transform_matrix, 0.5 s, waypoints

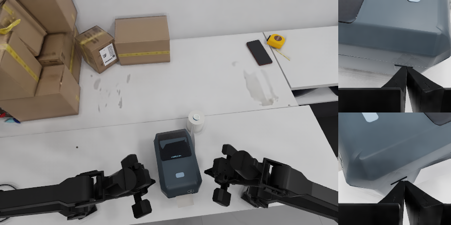R 73 -136 119, 26 67 -69, 93 -35 0, 0. L 53 57 117, 20 -69 -70, -96 -27 0, 0. Camera -81 3 851, 48 -2 -88, -6 -100 -1
right matrix: 0.243 0.935 0.258 0.073 0.650 -0.355 0.672 -0.136 0.720 0.005 -0.694 0.119; gripper: 0.000
left matrix: 0.192 -0.962 0.196 0.053 -0.672 -0.274 -0.688 0.057 0.715 0.000 -0.699 0.117; gripper: 0.000

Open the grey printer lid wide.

right matrix: 0.240 0.936 0.256 0.071 0.651 -0.351 0.673 -0.130 0.720 0.004 -0.694 0.112
left matrix: 0.198 -0.959 0.202 0.054 -0.670 -0.283 -0.686 0.054 0.715 0.000 -0.699 0.109
